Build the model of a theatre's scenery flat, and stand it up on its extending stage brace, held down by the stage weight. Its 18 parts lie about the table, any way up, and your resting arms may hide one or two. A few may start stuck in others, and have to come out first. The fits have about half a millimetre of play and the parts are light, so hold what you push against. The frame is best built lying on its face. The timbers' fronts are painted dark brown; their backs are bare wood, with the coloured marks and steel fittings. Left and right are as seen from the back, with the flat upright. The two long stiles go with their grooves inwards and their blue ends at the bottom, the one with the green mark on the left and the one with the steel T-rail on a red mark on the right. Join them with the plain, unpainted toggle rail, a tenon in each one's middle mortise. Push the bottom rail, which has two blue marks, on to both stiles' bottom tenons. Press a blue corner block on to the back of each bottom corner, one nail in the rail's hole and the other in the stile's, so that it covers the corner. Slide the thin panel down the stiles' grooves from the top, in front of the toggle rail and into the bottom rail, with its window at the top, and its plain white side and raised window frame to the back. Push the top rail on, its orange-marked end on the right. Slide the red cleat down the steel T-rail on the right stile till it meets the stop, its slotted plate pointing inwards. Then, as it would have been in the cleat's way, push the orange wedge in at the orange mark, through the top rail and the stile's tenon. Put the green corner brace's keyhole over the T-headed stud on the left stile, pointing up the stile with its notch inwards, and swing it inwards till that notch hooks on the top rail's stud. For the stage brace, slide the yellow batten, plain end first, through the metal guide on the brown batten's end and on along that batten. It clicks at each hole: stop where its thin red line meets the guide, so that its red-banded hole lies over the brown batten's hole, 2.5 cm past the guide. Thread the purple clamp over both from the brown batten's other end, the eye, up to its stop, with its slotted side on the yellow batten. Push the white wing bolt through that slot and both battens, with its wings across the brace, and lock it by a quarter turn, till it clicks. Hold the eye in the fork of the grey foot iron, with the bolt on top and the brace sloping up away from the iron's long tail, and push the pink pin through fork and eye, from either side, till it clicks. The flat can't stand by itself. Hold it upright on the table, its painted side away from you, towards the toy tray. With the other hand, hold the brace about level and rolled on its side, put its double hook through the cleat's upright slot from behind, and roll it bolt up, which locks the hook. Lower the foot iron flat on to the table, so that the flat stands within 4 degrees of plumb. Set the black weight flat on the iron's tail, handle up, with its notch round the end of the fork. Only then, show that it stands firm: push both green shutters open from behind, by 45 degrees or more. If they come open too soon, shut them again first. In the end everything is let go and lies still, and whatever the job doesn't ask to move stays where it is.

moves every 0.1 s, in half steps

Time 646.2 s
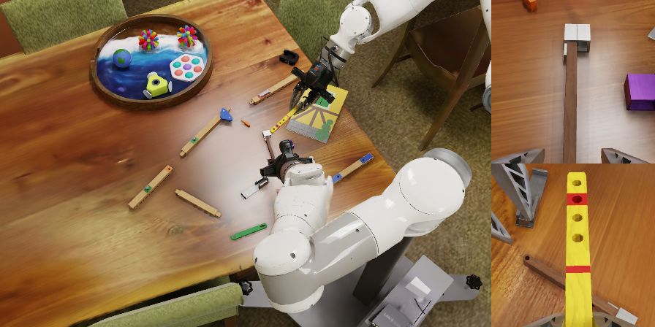C560 R532766449445572457428487568012e634661477 L522787422483569570597499525027e517689307

hold
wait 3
L497508508
L494516515
L496520518
L494520517
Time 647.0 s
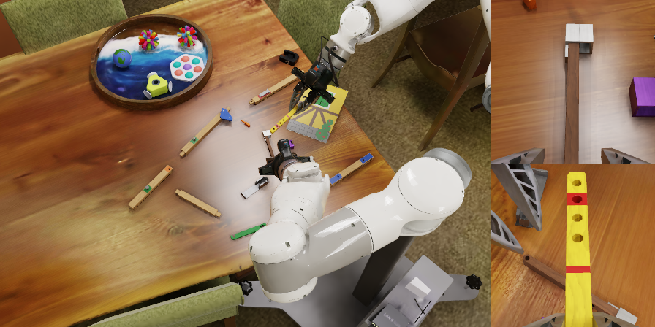C560 R532766449445572457428487568012e634661477 L521790425483569570597499525027e514690312

L494520517
L494520519
L496520518
L496518516
L495514509
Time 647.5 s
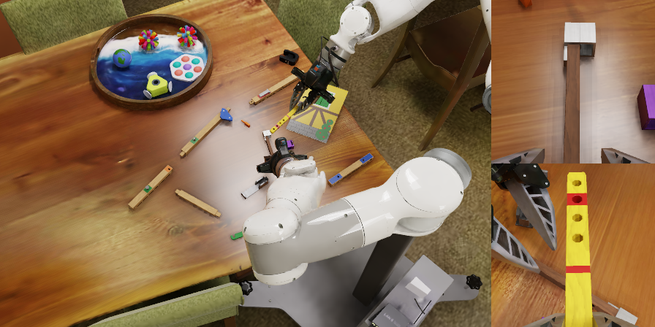C560 R532766449445572457428487568012e634661477 L520794429483570570597499525027e511691319

L495512509500498502500
L497512512
L501510510
L499506506
L500506504
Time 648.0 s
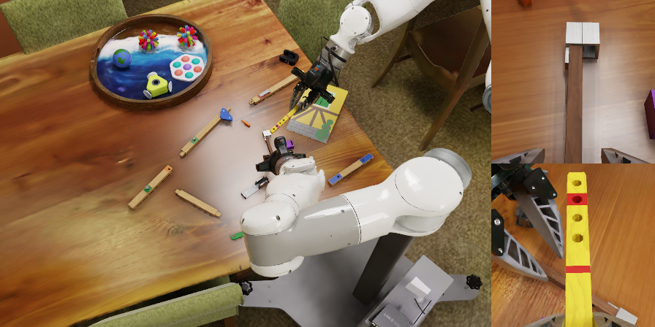C560 R532766449445572457428487568012e634661477 L520796431482569570597500525027e510692323

L497506506
L497506506
L500506504
L502506504
L501506506
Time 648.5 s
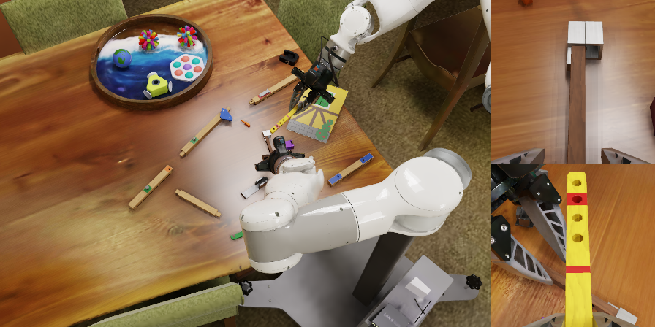C560 R532766449445572457428487568012e634661477 L519798433482569570597500525027e510693325

L501504506
L500506504
L500506504
L502506504
L501506506
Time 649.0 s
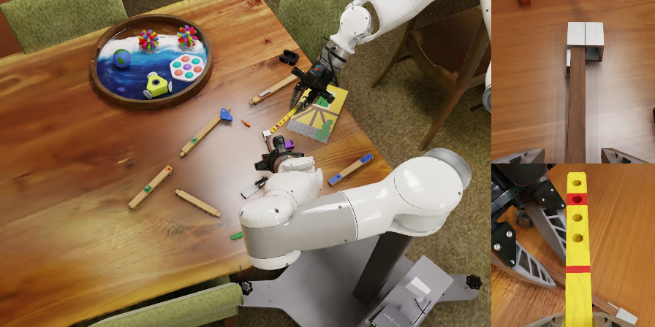C560 R532766449445572457428487568012e634661477 L519799434482569570597500525027e510693327

L501506506
L501506506
L502506504
L500506504
L499504506
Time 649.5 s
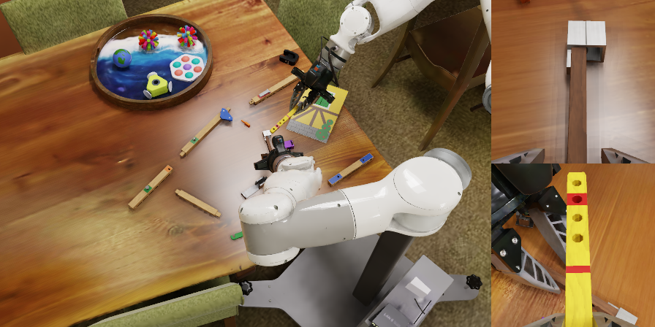C560 R532766449445572457428487568012e634661477 L518800435482569570597500526027e509694328

L501504506
L501506506
L502506504
L502506504
L501506506
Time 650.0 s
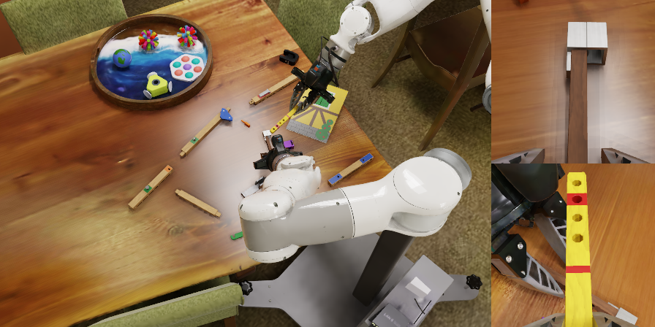C560 R532766449445572457428487568012e634661477 L518801436482569570597500526027e509695330

L502504504
hold
hold
hold
L504502500
L504500500
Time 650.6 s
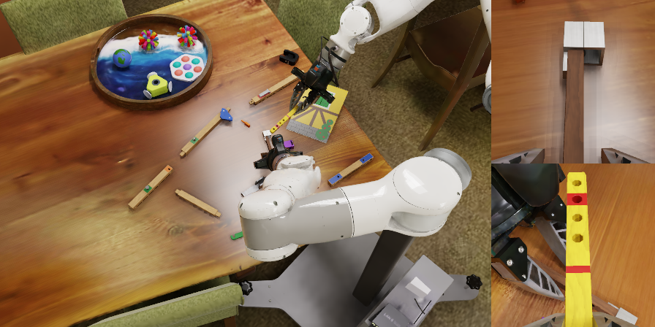C560 R532766449445572457428487568012e634661477 L518801437482569570597500525027e509695331

L502500500500500500473
L500500500502500500473
L502500500502500500486
L500502498500500500492
L500500498500500500492
L500500498500500500492
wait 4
R505502509505492513490
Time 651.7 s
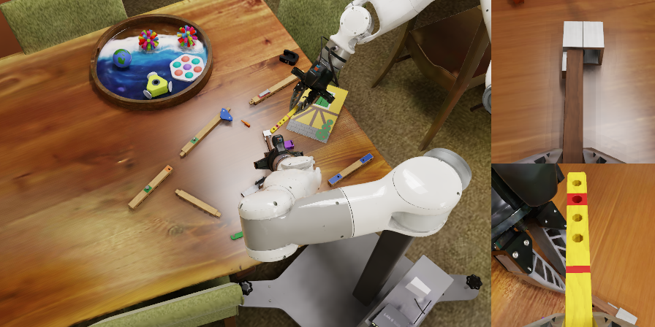C560 R532766449445571456428485567012e635662477 L518801437482569570597500525009e509695330

R508502517509486525490
R513514522509488527490
R512518516509488525490
R512522514510490521490
R510522513508492519490
